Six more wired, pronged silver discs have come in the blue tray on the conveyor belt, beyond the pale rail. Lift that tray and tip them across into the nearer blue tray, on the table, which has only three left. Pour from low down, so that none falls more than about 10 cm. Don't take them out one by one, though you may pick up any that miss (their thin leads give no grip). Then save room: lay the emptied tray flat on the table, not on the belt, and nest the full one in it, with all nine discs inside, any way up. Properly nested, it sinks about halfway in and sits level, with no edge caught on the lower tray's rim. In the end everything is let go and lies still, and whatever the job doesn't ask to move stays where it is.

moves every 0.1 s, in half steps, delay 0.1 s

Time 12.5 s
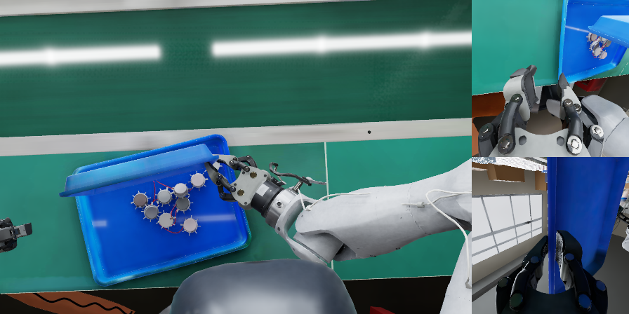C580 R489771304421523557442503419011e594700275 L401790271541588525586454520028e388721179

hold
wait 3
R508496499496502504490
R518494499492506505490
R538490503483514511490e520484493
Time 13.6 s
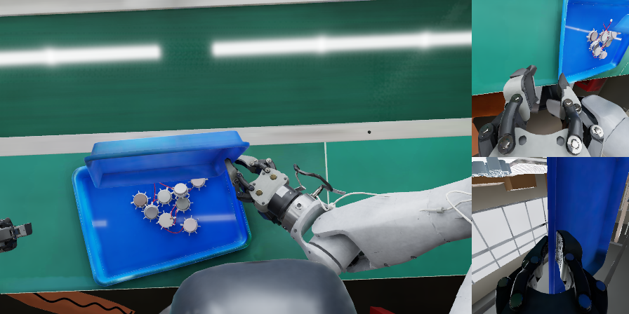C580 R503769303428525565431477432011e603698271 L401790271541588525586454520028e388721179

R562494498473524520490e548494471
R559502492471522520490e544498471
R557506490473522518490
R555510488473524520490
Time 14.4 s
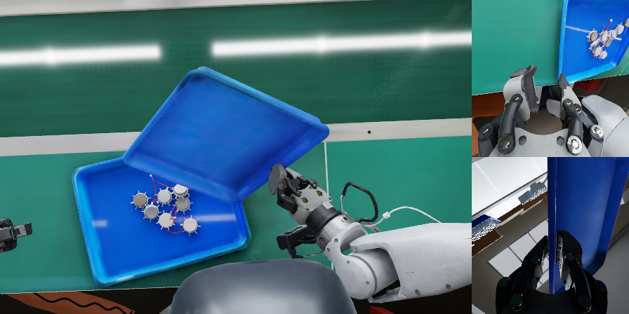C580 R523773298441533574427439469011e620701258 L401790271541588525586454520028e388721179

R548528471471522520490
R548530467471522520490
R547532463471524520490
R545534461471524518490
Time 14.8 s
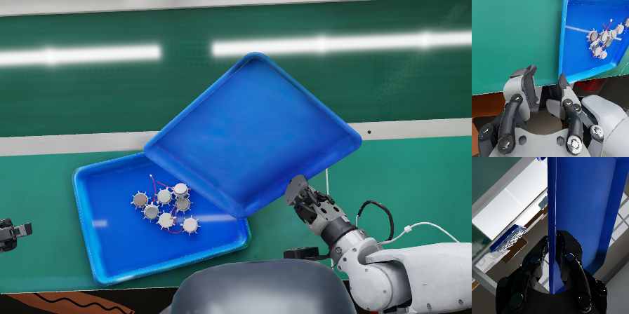C580 R532779292447540575434425493011e626703250 L401790271541588525586454520028e388721179

R543536459471522520490
R543536457471522520490e530512446
R545538455471522518490e530510446
R543538453471524520490
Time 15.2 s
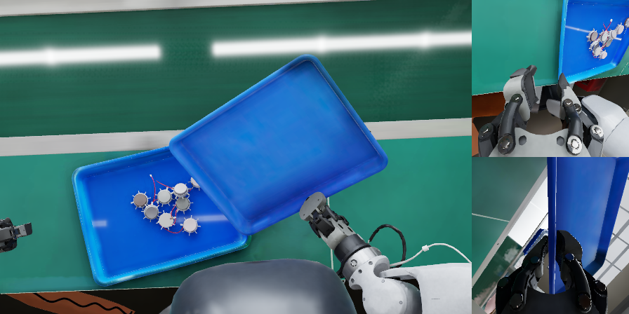C580 R541787283453549574448418521011e631705241 L401790271541588525586454520028e388721179

R541538453471524520490
R541542449471522520490
R541542451471522518490
R543546451471522518490
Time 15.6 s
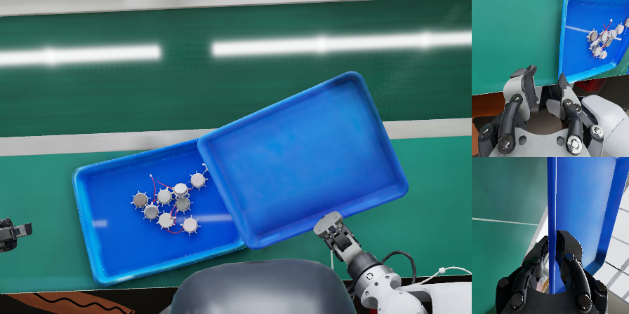C580 R548794274457556570462418542011e634706234 L401790271541588525586454520028e388721179

R539544452473520518490
R541546453473520516490
R541546455475520516490
R541548457475520518490
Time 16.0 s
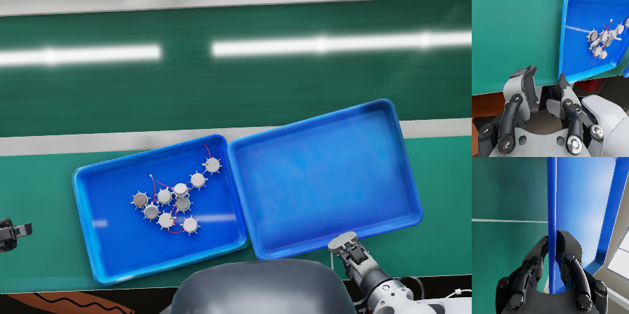C580 R555802265458563565480424561011e637706228 L401790271541588525586454520028e388721179

R539546458475520516490
R526528474485512509490e506500476
R517526479489508507490e503506486
R517528483489510507490
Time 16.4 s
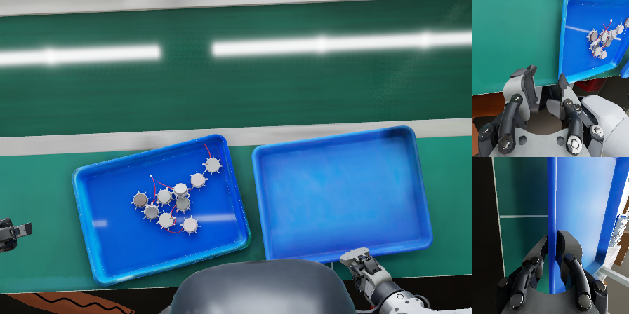C580 R560810259459568561493431572011e637706225 L401790271541588525586454520028e388721179

R517532483489508507490
R505514492496504506490
R502514498
R498516500
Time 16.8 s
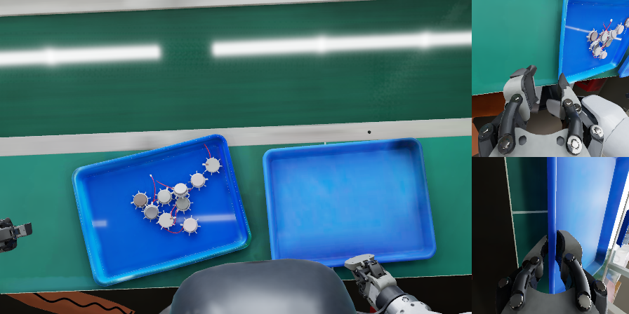C580 R563814257459569560498434575011e637707226 L401790271541588525586454520028e388721179

R498518498498500502490
R498514498
R498510500
R496506502
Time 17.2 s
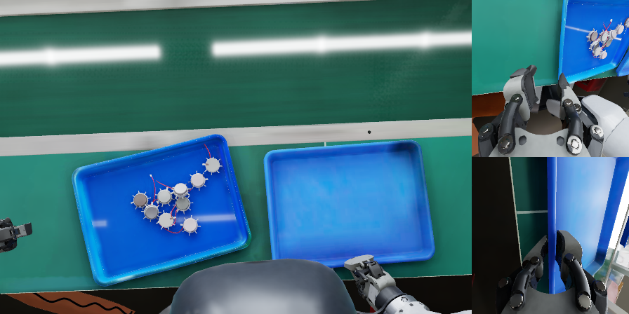C580 R563818256459570559498435576011e636710228 L401790271541588525586454520028e388721179

R496506502
R498508502
R498510500
R498506502
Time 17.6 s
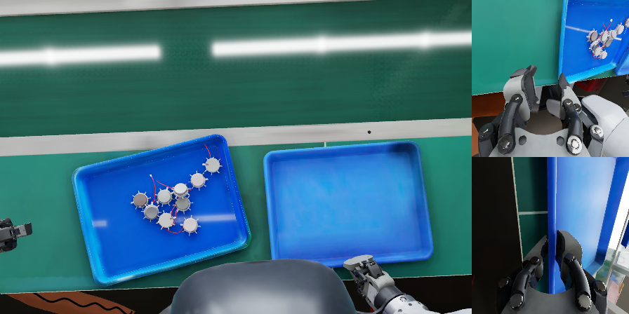C580 R563819257459569559498434575011e635711230 L401790271541588525586454520028e388721179

hold
hold
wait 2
R500502498498500500518
R500502498498500500518
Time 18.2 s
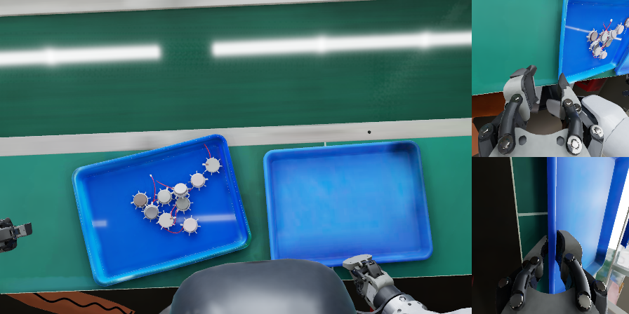C580 R563819257459569559498434575019e635711230 L401790271541588525586454520028e387720179

R500494494498502502515
R501484492 Le486474505
R499468488494506504500 Le484470505
R497456488490510503500 L498504496
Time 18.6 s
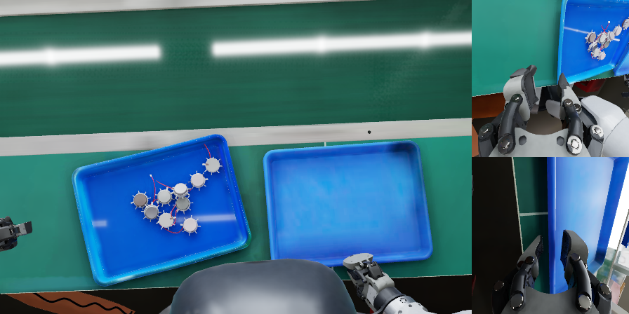C580 R563817255459570558499436577028e636709227 L401789272541587526586454520028e387719179

R488450501486518507500 L500502496
R481450515481524511500
R470454530477526513500
R465458538477528513500 Le492484503
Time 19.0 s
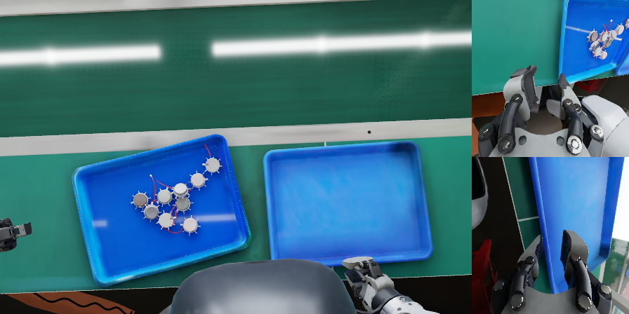C580 R559809255464577553514449585028e638704222 L401790271541588526586454521028e385717179

R459468541477528513500 Le490482503
R453480539477526515500
R451484543477524515500
R453488543477524515500e483518547
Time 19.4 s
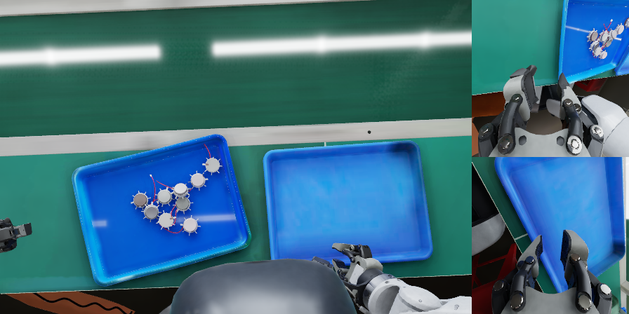C580 R553805262467584544536468587028e636705228 L401790271541588525586454521028e385715179

R451486545479524515500e481520547
R453492539477526513500
R453492539475526512500
R451492541475526512500
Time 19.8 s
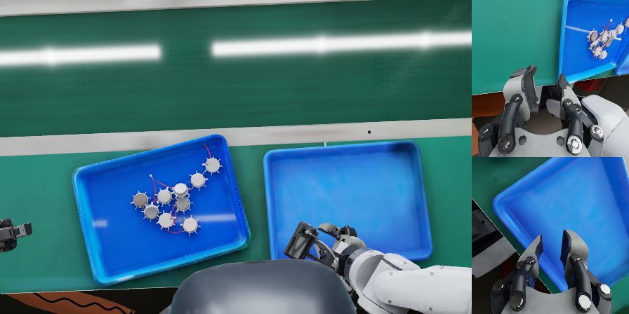C580 R544804269468588535555488583028e632708238 L401790271541588525586454521028e384715180

R449496543477526513500 L506506502498498500500e496492506
R445500542477526513500 L510510503e496492506
R441506540477526513500 L522520499
R439508542477526513500 L530528500
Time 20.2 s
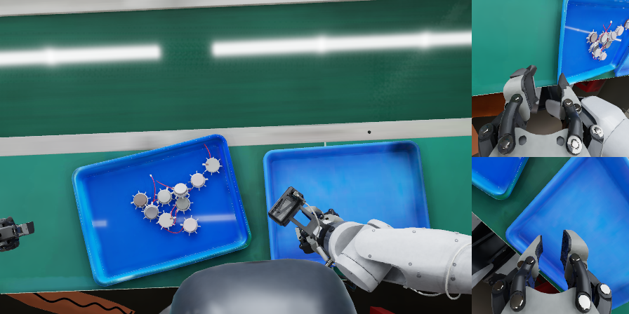C580 R533805277466591523572509569028e625714248 L403792272541588525586454522028e384715181

R437510538475526512500e458544531 L538534503
R437512540475526512500e458546527 L540536505
R436514536475528514500 L542536503
R437514536475528512500 L542536503
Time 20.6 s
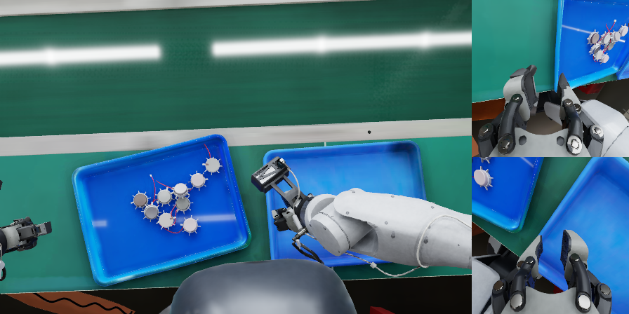C580 R521807284462591513582527551028e616721254 L411799273540588525586454522028e384717182

R439512536475526512500 L540534505
R446510532477524511500 L536530504
R460508523483518509500 L526522504
R469508518487514507500 L522518503
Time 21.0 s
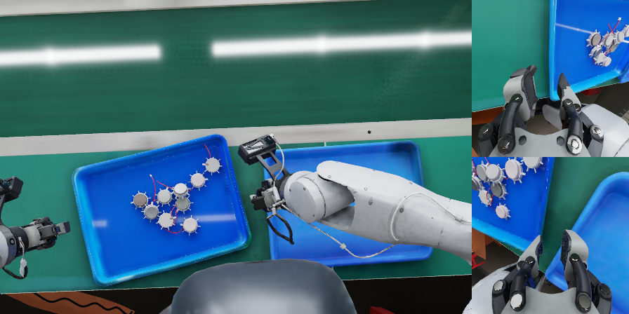C580 R512809290457590506586538534028e609726258 L417805273541588525586454521028e386720184

R473506516490512505500 L518516503500498498500
R475504514490512505500 L516514501e510520499
R479504511492510503500 L510512501
R485504509494508504500 L510510503
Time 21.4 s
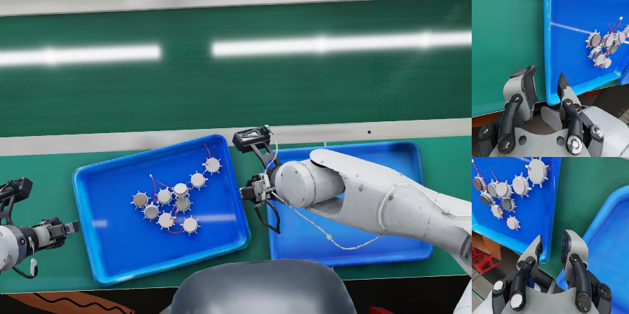C580 R508810292455589504587542526028e605729259 L420807273541587525586453522028e387722184

R488502505496506502500 L506508502
R489502507496504502500 L506506502
R489502507496504504500 L504506500
R489502507496506504500e490514495 L506508500
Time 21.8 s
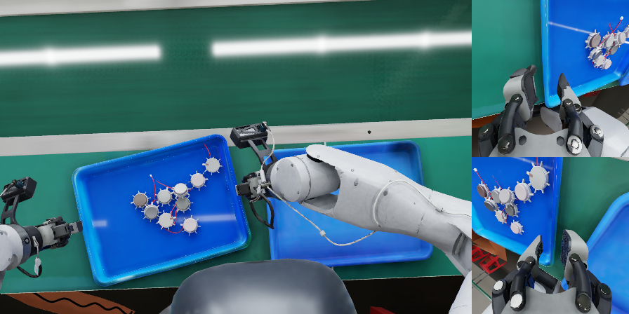C580 R506810294454589503587545522028e603730259 L421808274541587525586453522028e387724185

R490502505494506502500 L506508500
R492502503 L504506502
R496502502
hold
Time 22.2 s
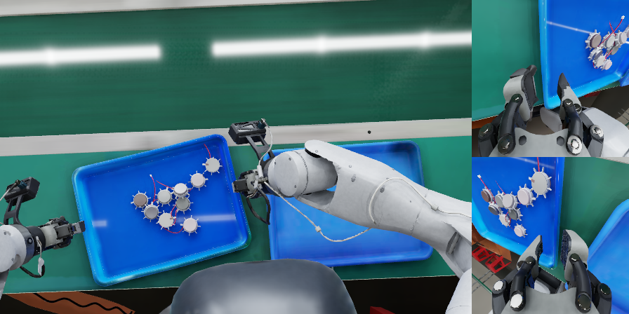C580 R504810294453588502587545520028e602732259 L422809274541587525586453522028e388725185

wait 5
R496506502 L502508500
R494514502 L506516500
R490528497 L510528501
R488538495 L512538501
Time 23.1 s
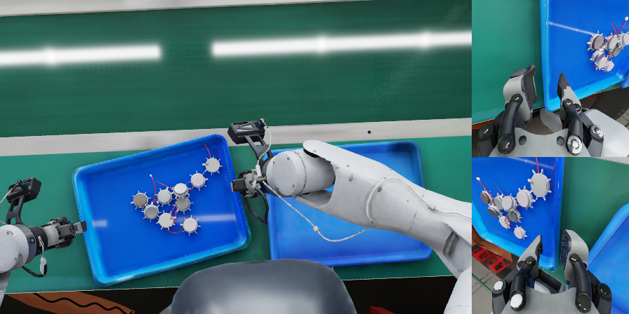C580 R503814295453588502587546519028e600733259 L423813274541588525586453522028e389727186

R490534493 L510534501
R492526495 L508524501500502500500
R496514498502500500472 L504510502502502500472
R498506498502500500472 L502504502502500500472
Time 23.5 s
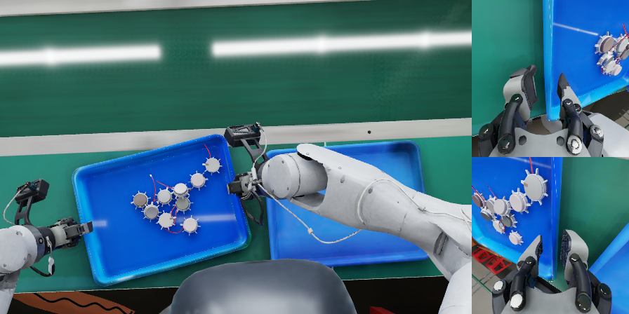C580 R502818294453588502587546519013e598735259 L424817274541588525586453521013e390729186

R500502498500500500483 L500500500500500500483
R500500498500500500490 L502500500500500500491
R500476498500500500490 L502478500500500500491
R500454498500500500490 L502454500500500500491
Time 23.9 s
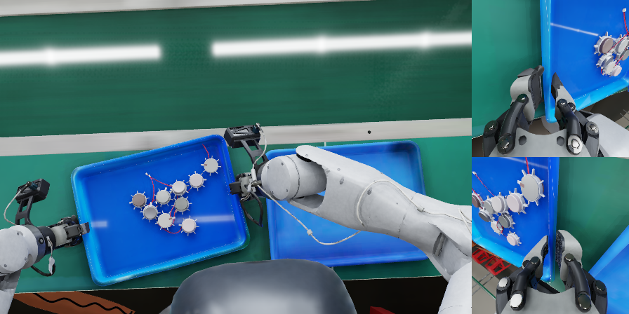C580 R502817294454589502587545518010e598734259 L424816274541588525586454522010e389728186

R498438504 L500440502
R498438504 L502438504
R500460504 L502462502
R500482504 L502484502e502502494
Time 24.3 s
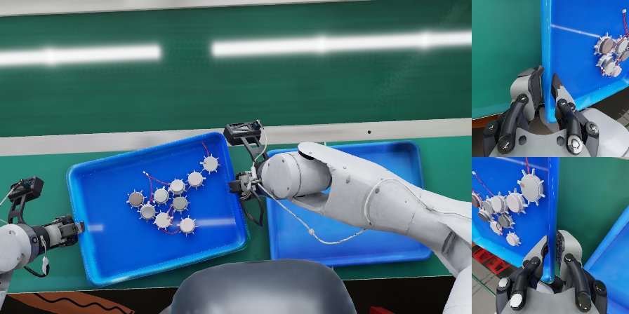C580 R502807294454589503587545519010e600732260 L424806274541588526586454522010e388724185

R500496500e500506494 Le504506496
Re500506494
hold
hold
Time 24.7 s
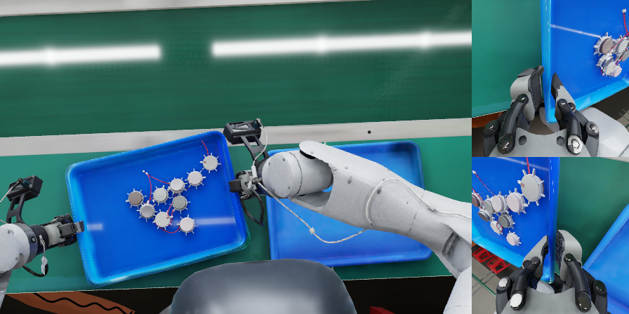C580 R502807294453588502587545519010e601732259 L424806274541588525586454522009e388725184

R500496502
R500496502
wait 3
R510498501 L512500501
R520498501 L522500501
R542498499 L542500505500502500491
R556498498500502500491 L556500506500504500491
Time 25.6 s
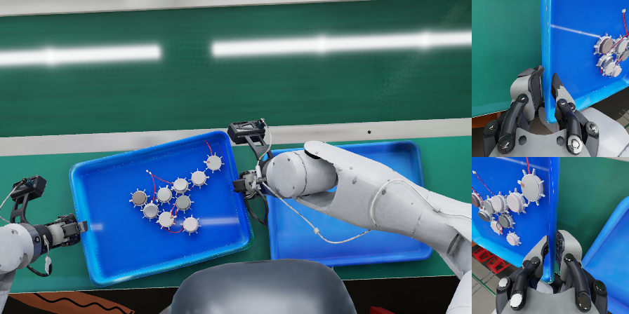C580 R506807294453588502587545519010e605731258 L428806274541588525586454521009e388726185

R568500496500504500491 L568500506
R572500497500506500491 L572500507500504498491
R576500495 L576498507500506498491
R576500497500504500491 L576498509
